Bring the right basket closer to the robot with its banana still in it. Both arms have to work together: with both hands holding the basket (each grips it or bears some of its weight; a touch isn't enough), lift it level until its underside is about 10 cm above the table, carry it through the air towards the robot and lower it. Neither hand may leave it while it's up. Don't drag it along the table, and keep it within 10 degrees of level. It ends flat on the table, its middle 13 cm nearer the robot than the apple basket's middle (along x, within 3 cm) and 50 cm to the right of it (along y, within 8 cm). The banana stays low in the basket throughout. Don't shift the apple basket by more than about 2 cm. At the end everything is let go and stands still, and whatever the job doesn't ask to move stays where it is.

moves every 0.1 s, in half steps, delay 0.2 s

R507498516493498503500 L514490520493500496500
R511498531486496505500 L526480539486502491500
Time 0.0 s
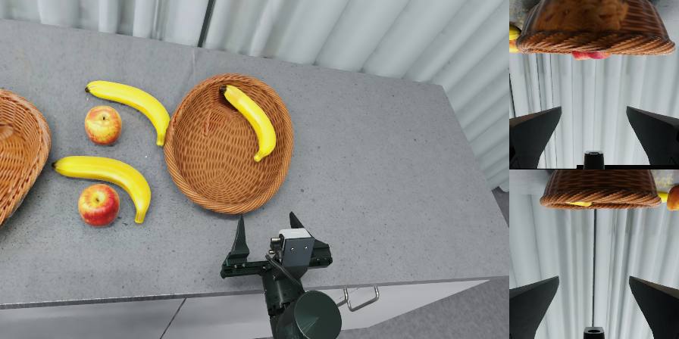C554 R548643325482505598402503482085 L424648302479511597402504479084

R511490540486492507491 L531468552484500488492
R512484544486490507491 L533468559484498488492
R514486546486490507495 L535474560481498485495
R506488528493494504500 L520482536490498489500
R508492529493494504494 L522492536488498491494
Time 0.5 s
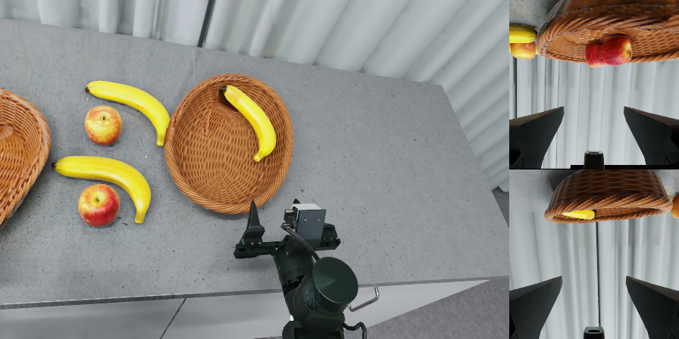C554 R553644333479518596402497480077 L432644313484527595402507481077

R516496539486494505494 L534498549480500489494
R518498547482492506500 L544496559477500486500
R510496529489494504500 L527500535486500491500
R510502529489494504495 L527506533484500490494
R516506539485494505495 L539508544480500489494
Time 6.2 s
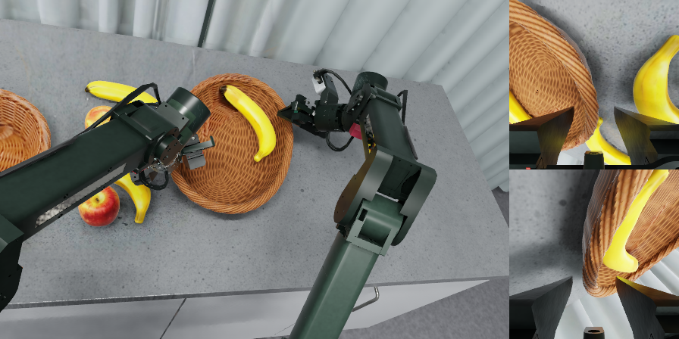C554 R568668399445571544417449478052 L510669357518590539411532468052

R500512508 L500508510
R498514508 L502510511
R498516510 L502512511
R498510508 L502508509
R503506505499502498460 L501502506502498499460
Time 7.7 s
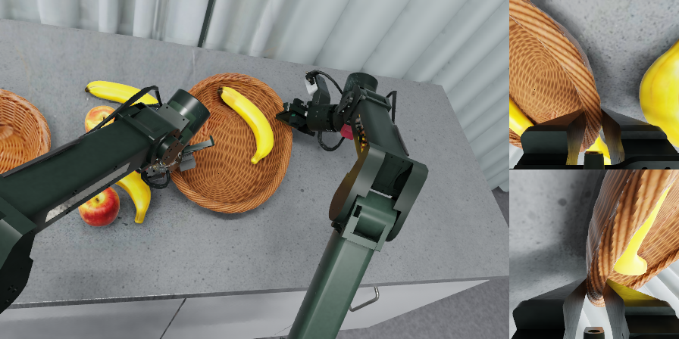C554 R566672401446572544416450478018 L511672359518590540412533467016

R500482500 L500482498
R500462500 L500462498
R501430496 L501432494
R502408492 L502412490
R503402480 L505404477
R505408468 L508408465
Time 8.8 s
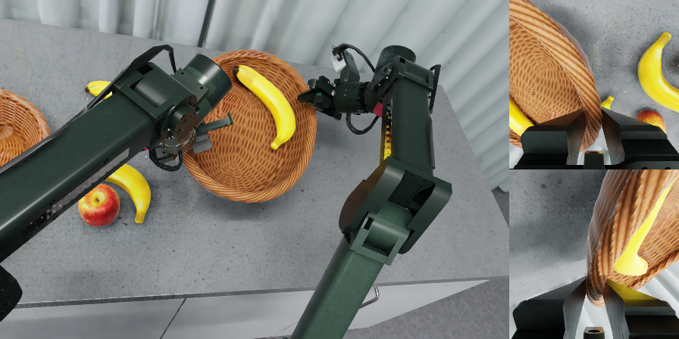C554 R569646393447572544415451479018 L513647353519590540411533467016

R496496501 L501496494
R496494501 L503496497
R496494501 L503496497
R498494501 L501496496
R498494501 L501496496
R498496501 L503498497
hold
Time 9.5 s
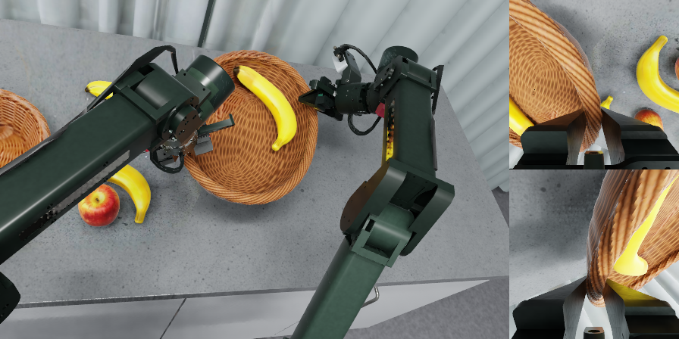C554 R569646393447572544416450479018 L513646352518590540411532467016

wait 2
R505500481 L507500479
R509500461 L512500460
R516494442 L518498441
R520492433 L522498433
R517494446 L517498446
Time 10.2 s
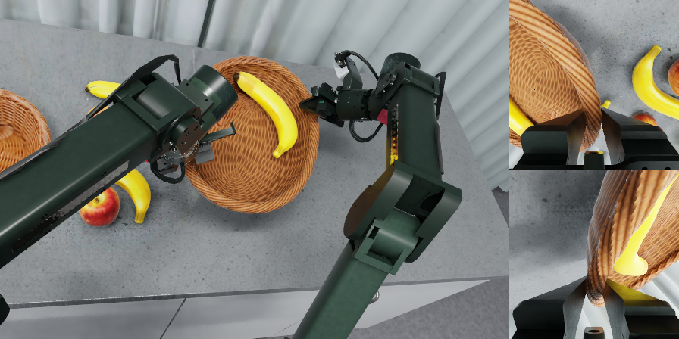C554 R569646387446572543416450479018 L514646346518590539411532466016

R517496446 L517500446
R517498436 L517502436
R515496444 L517498444
R515496444 L517498444
R515498436 L517502434
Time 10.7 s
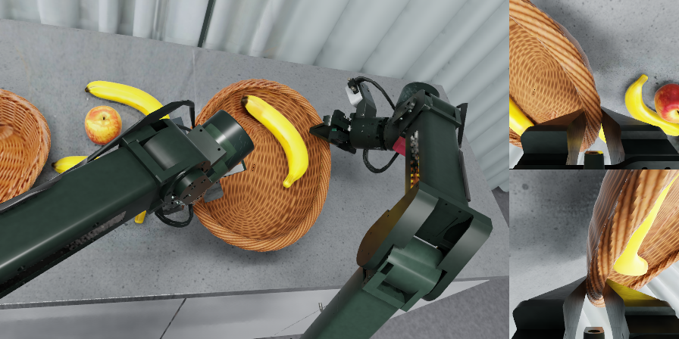C554 R574645372446572544416450479018 L518646331518590540411532467016

R515498444 L516500442
R515504444 L515506444
R515514436 L517516436
R515512446 L515514446
R511530463 L511534463
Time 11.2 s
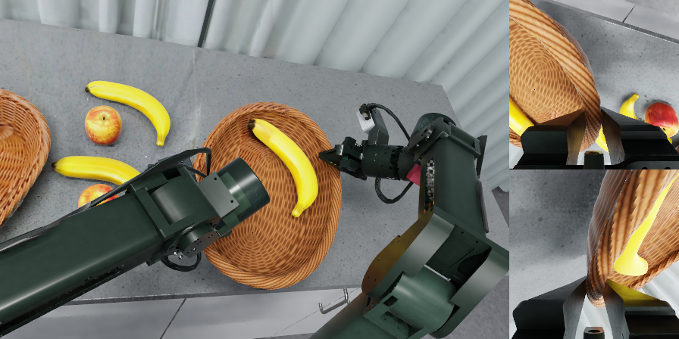C554 R577646358446572544416450479018 L522646316518590540411532467016

R507554471 L507556471
R505548479 L505550479
R502544492 L504550491
R500546500 L500552500
R501546502 L501550502
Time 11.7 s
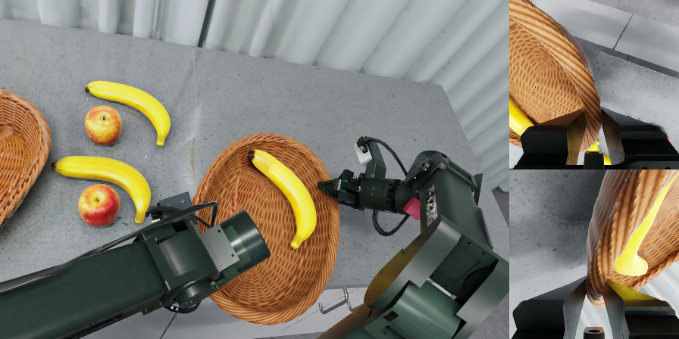C554 R580656349446573543416450479018 L524656308518590540411532467016

R501534504 L501538502
R501526504 L501530502
R501520504 L501526502
R501518504 L501522502
R501514504 L501520502
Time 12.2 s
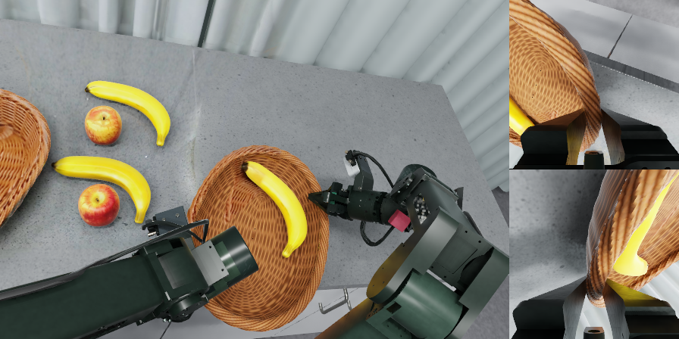C554 R579666349446572543416450479018 L524666307518590540411533467016

R501512504 L500518502
R501506504 L500512502
R501506502 L500512502
R501510502 L500514502
R501512502 L500516502
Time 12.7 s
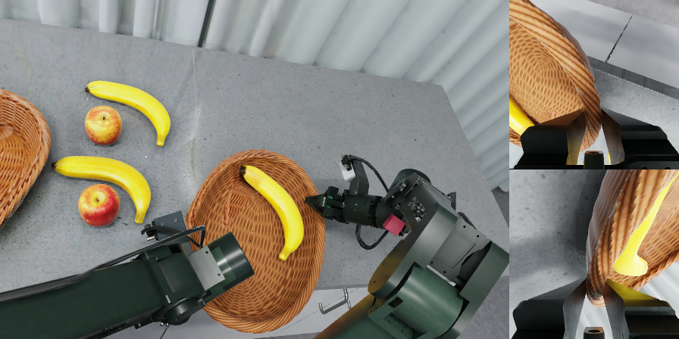C554 R579670349446572543416450479018 L524670307518590540412533467016

R501506504 L500510502
R501498504 L499504504
R501496502 L500502502
R501498502
R501498502
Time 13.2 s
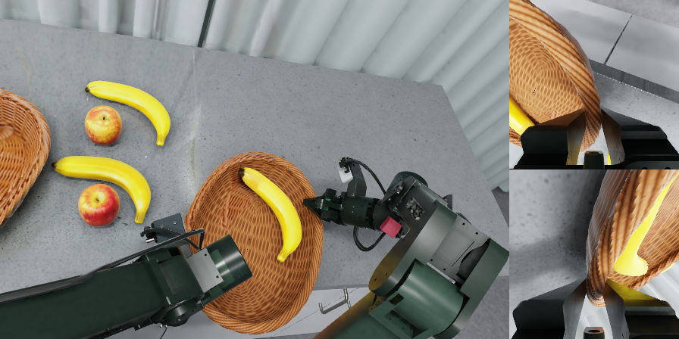C554 R579672349446572543416450479018 L524672307518590541411533467016

R501496502
R501496502
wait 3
R500498502500500500533 L500502500500500500534
R500498502500500500533 L500502500500500500534
R500502498498498500525 L497500503502498500527
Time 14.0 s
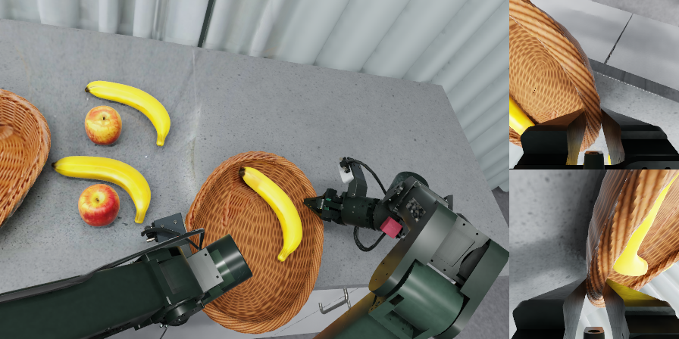C554 R580672349446572544416450479021 L524672307518590540411533468020

R500508492496498499506 L494498509502494500508
R500508492 L494498509
R501506494 L494498509
R501506496 L497500505
R516482485 L494476492
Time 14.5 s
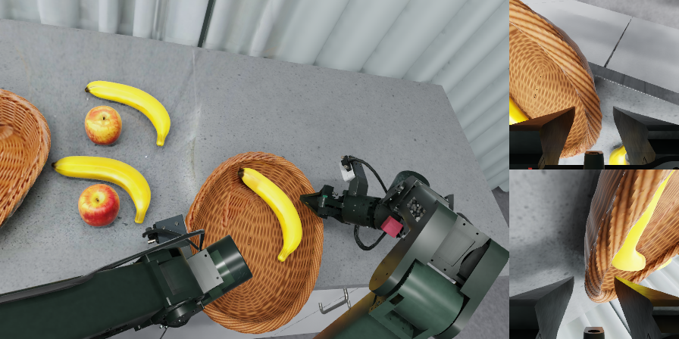C554 R579671350445570545417449478049 L524672307519590540411533468049

R531458474 L489452479
R542436462 L485428466
R543428457 L483420459
R524454469 L486452472
R503484486 L491484488
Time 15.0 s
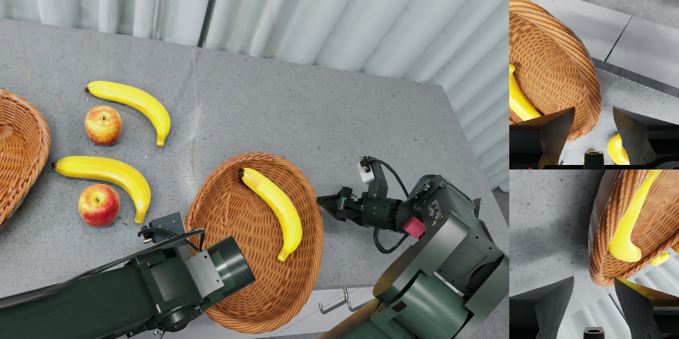C554 R587662345447571545416450479049 L523662303519589541412534467049

R493500496 L495504497
L496502499
hold
hold
hold
